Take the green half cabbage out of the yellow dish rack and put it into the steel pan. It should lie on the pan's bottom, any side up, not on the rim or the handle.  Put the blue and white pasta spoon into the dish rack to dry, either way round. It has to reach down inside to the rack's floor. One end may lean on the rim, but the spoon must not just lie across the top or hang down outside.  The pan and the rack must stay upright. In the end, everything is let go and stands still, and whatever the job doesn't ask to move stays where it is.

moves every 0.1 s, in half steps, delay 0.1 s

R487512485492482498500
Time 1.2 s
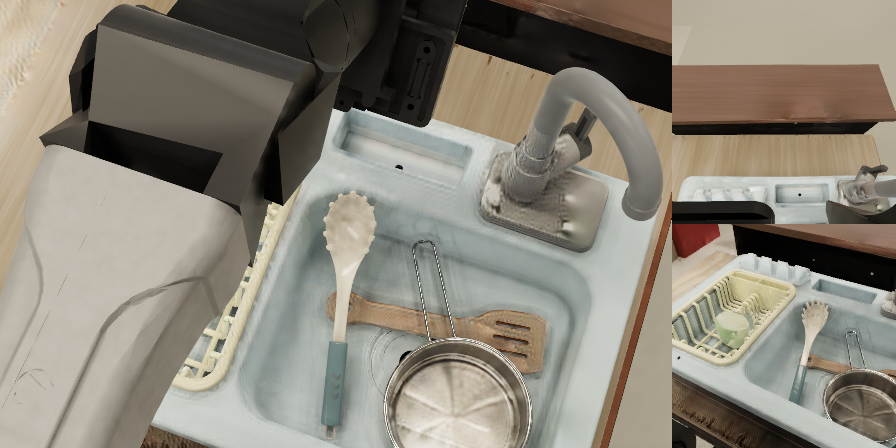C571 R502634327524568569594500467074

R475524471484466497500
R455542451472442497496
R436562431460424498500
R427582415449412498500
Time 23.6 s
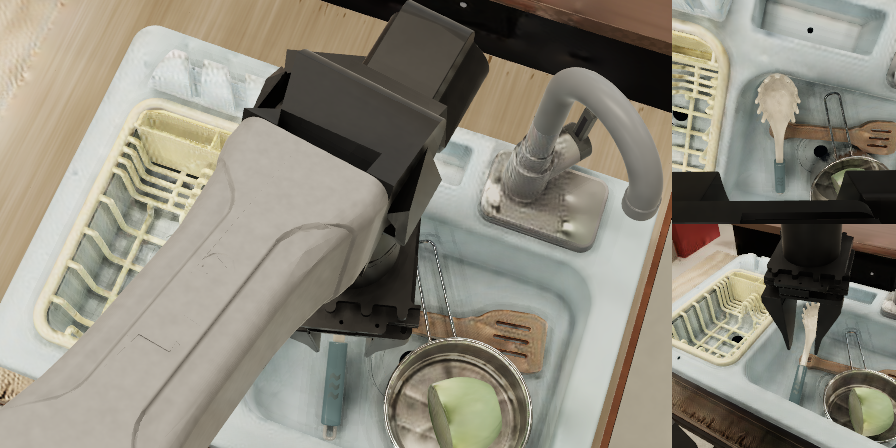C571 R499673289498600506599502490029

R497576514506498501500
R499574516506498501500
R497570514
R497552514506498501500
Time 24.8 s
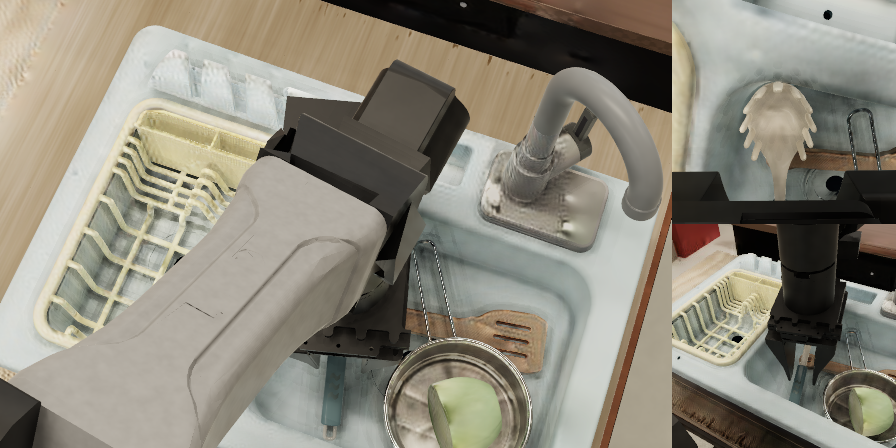C571 R499685290499600508600502490029

R497502504
R496500501
R496500499
R496500499
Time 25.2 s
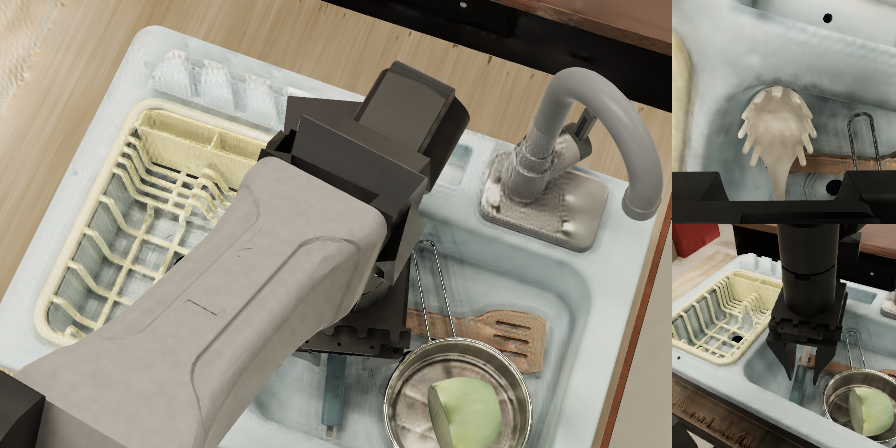C571 R499686290499600509600502490029

hold
hold
hold
R498500498498500500472
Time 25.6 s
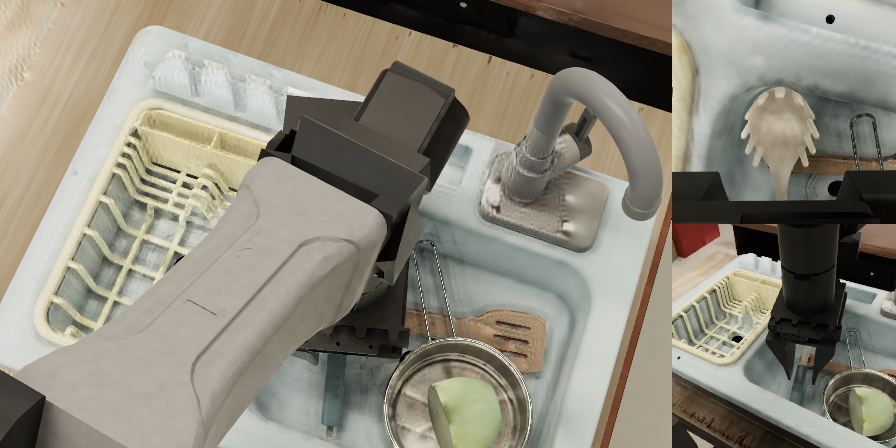C571 R499686291499600509600502490029

R498500498498500500472
R500500498498500500485
R500500498498500500491
R500500498498500500491
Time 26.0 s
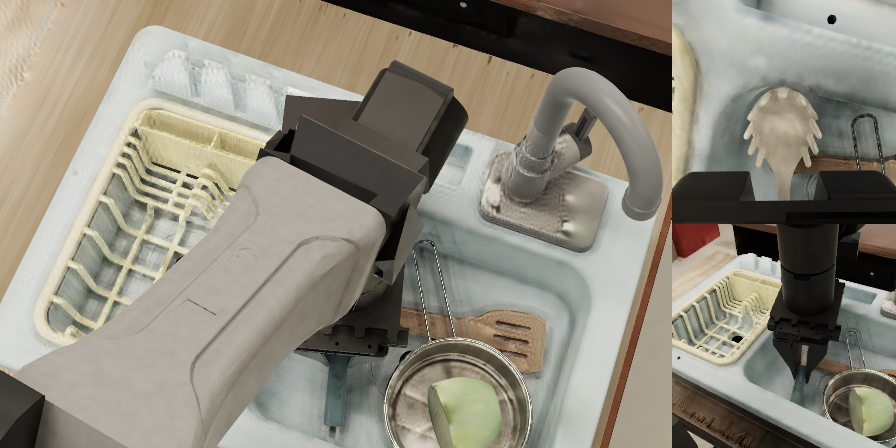C571 R499686291498600509600502491010

R500498498500500500491
R501478494
R502456492
R502422490
R501390494
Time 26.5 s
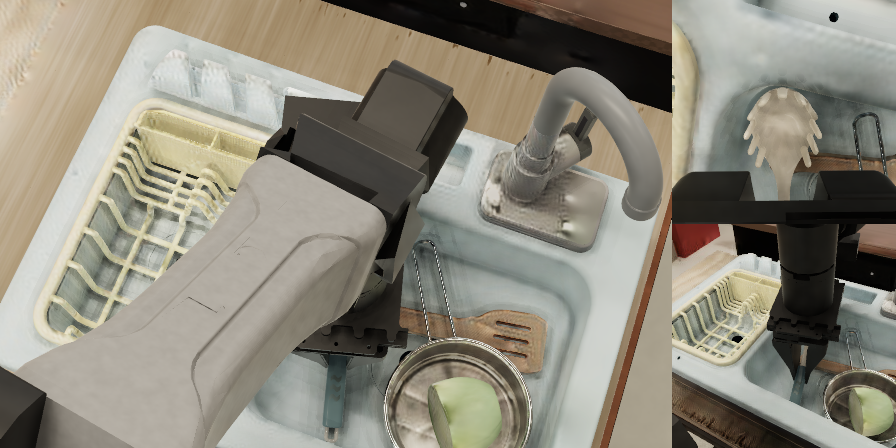C571 R498685290498600508600503491010

R489360504504504499491
R474348509505508497491
R428388527509526498491
R387434539511544498491
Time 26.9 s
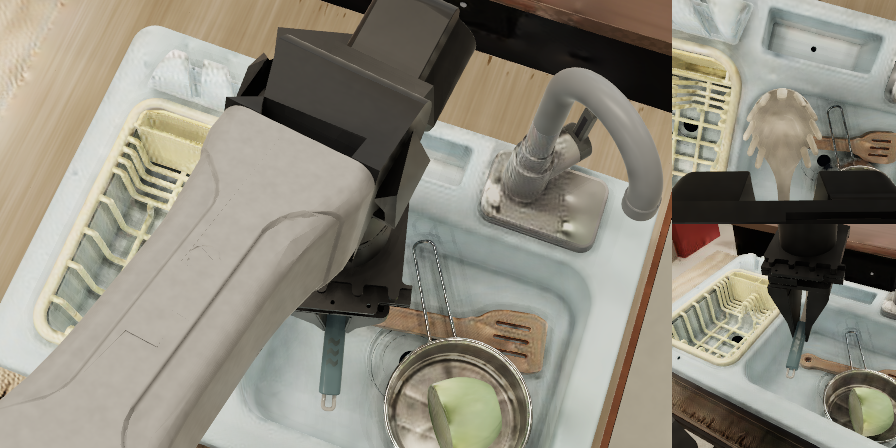C571 R496664295499599513599502489010

R374478541511556498491
R387494548513566496491
R436512537514558492491
R476528532512544492491
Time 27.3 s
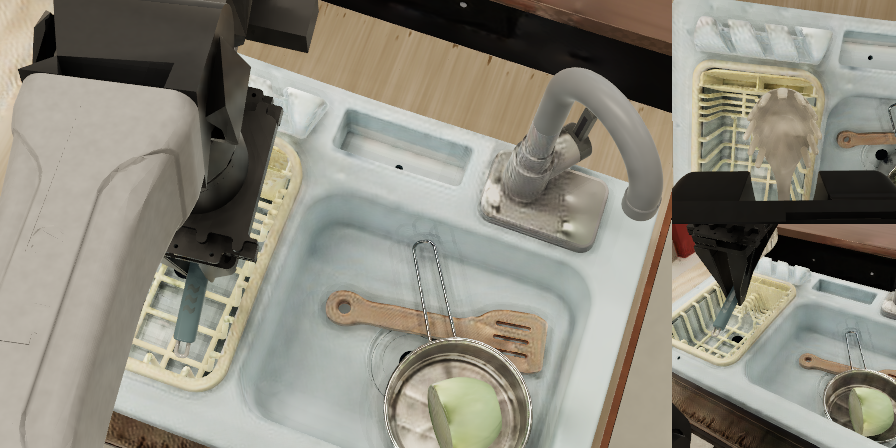C571 R474663301500599515596504472010

R504526521510530492491
R515514519508520491491
R517502519510512492491
R515500517507508493491
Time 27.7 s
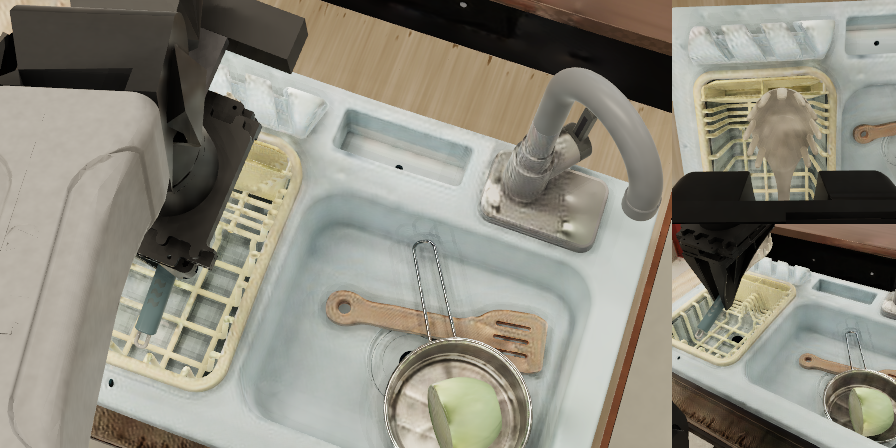C571 R473666302502599516592504461010

R516500513505506493491
R515500509505504493491
R513500509503502494491
R509500506
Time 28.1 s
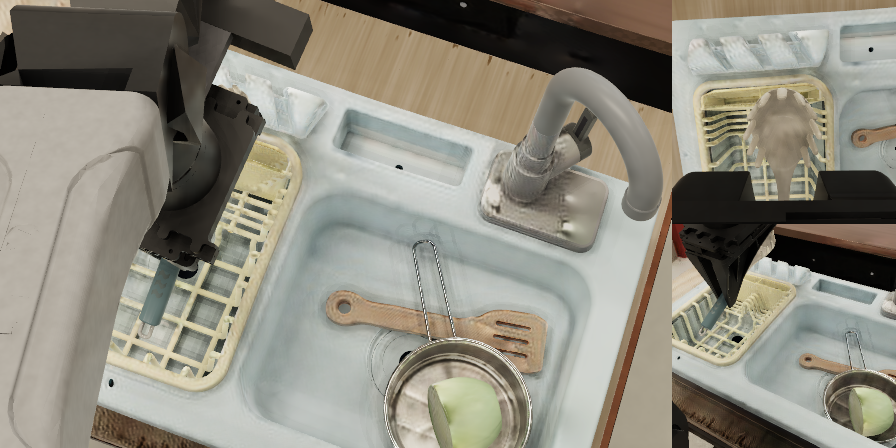C571 R474666303504598518592503460010

R506500501
R504500501
hold
hold
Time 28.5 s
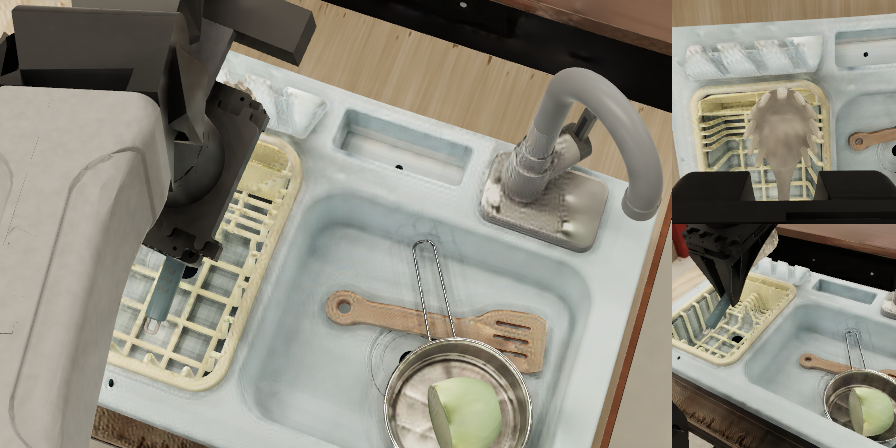C571 R474666304506598519591502460010

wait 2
R500514500
R500530500
R500550500
R500560500
R501554506
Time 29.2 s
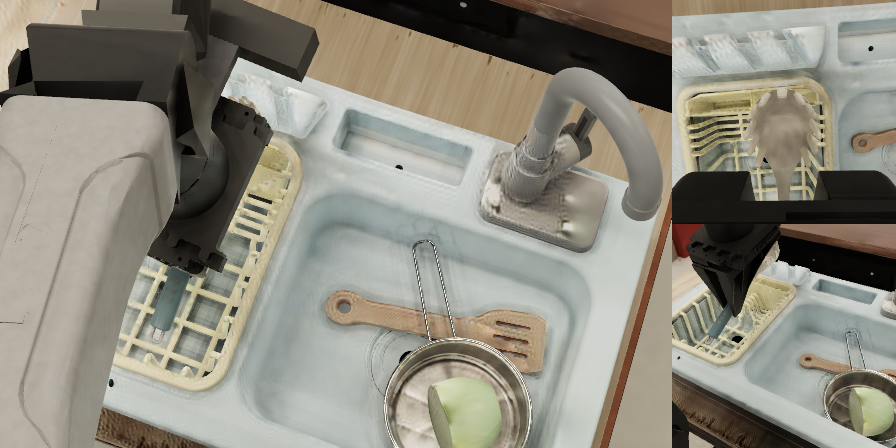C571 R475673302505599516591502459010

R502544513506498499491
R501534516508498500491
R501532515508498500491
R500522510
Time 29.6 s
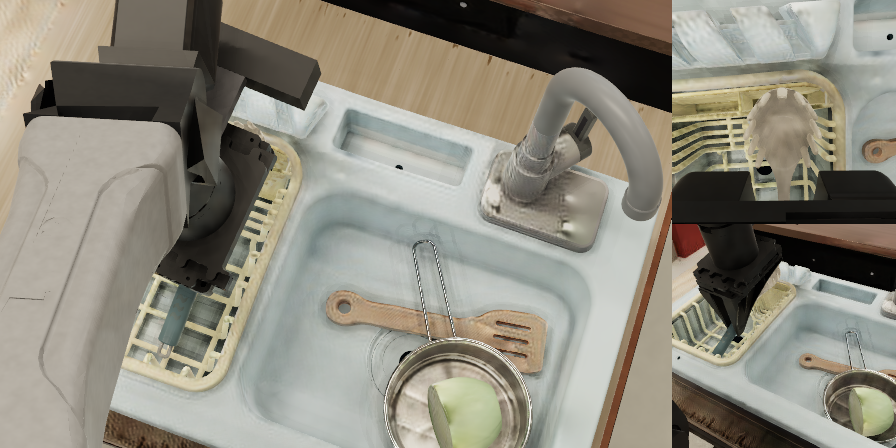C571 R475679303506598517591502459010

R500512508
R501502506
R499500506
hold
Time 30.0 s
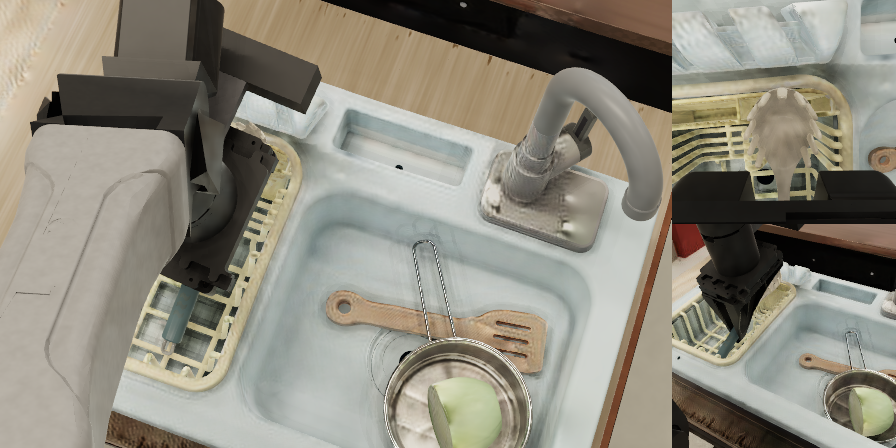C571 R475681304506598519591503459010

hold
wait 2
R500500498498498500519
R500500498498498500519
R498500498498498500518
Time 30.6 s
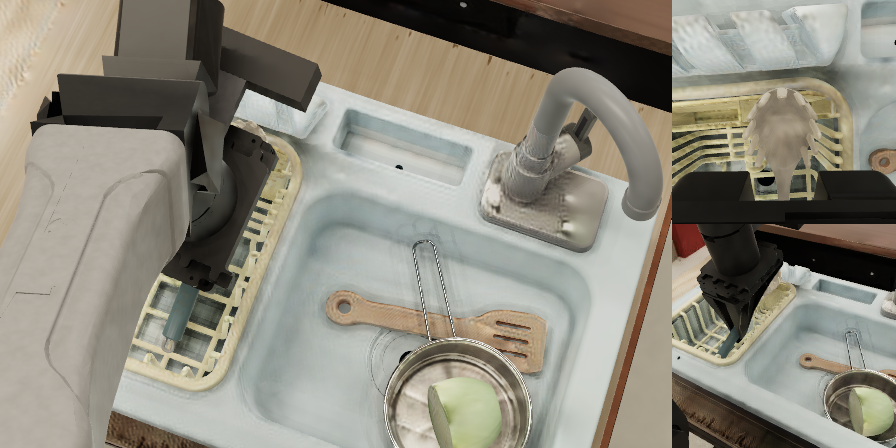C571 R475681304506598519591503460030

hold
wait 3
R500482498
R499464496
R499440494
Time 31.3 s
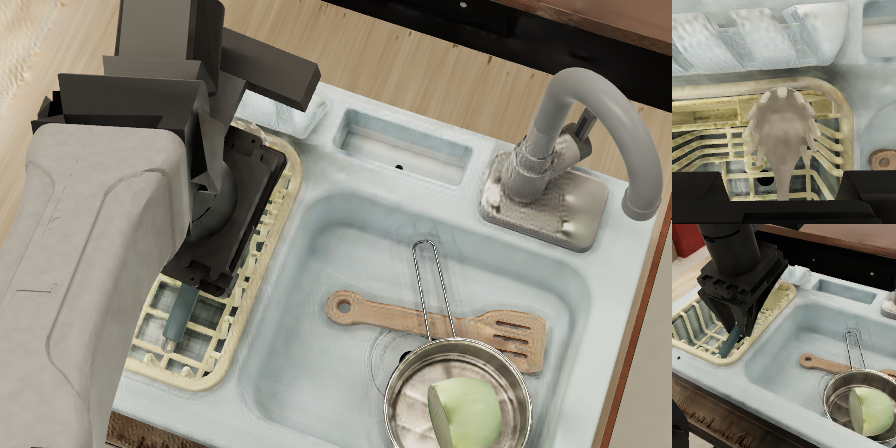C571 R475681303506598518592502460028

R499416496
R499398496
R498390487
R497406481
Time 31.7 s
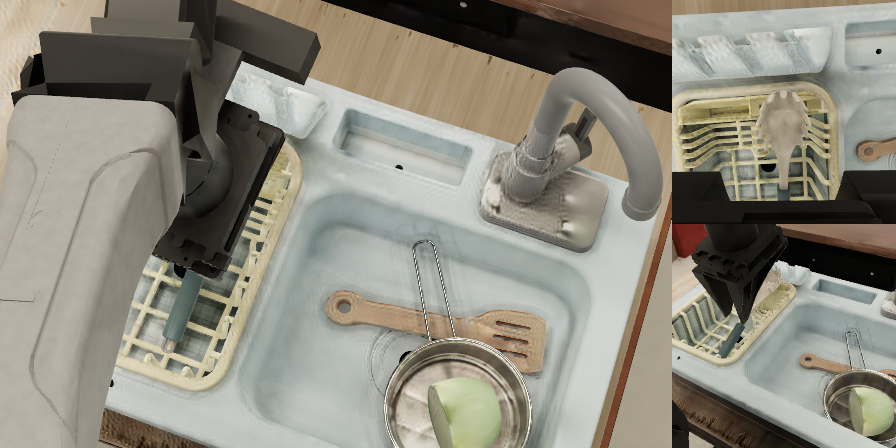C571 R475670305506598519592502460028

R496424477
R497452475
R496466479
R497474485
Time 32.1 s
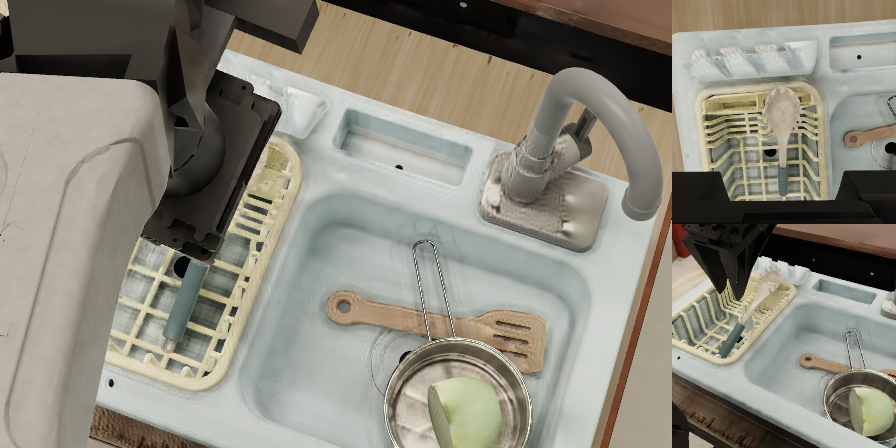C571 R475663303506598517592502460028

R497474493
R498474498506502501500
R498474500508502500500
R498478502508502500500
